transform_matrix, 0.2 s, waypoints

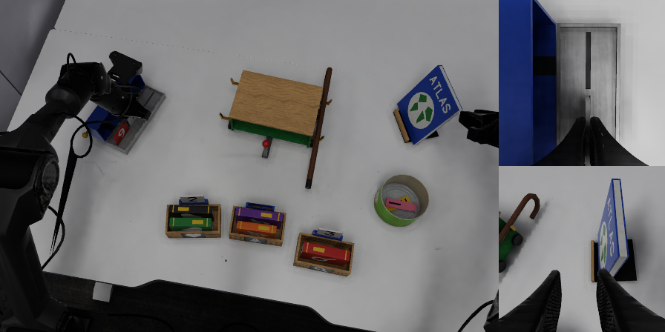R 500 -365 217, 61 48 -63, 41 -87 -26, 23. L 481 319 50, 27 -8 -96, -28 -96 0, 2. Camera 30 -37 944, 38 7 -92, 19 -98 0
right matrix: 0.675 0.412 0.612 0.500 0.097 -0.872 0.480 -0.365 0.732 -0.265 -0.628 0.217; gripper: 0.023
left matrix: 0.921 -0.280 0.271 0.481 -0.269 -0.960 -0.081 0.319 0.282 0.002 -0.959 0.050; gripper: 0.002

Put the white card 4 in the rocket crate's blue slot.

left matrix: 0.924 -0.278 0.263 0.480 -0.267 -0.961 -0.078 0.319 0.274 0.002 -0.962 0.061; gripper: 0.000
